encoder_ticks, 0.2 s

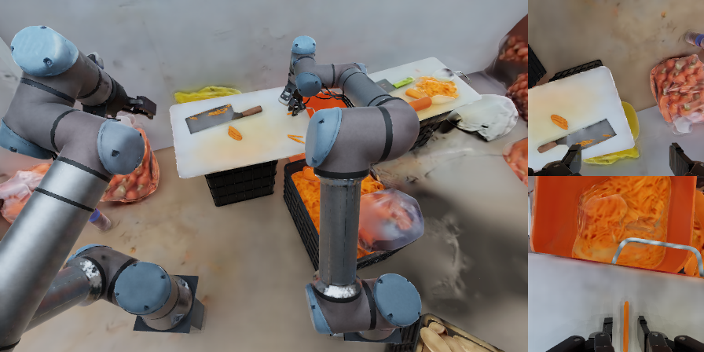R joints 97 -50 71 -115 -89 -108, 738 -78 463, 6 3 -100, -90 -43 -7, 28. L joints 72 -125 113 -103 -81 -14, 381 365 778, 47 1 -89, 1 100 2, 88. Camera -134 13 1310, 54 2 -84, 4 -100 1
3151,1484,2852,740,1030,818,28,2868,621,3332,871,1128,1885,88

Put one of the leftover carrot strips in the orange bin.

3151,1484,2856,737,1030,818,14,2868,621,3332,871,1128,1885,88
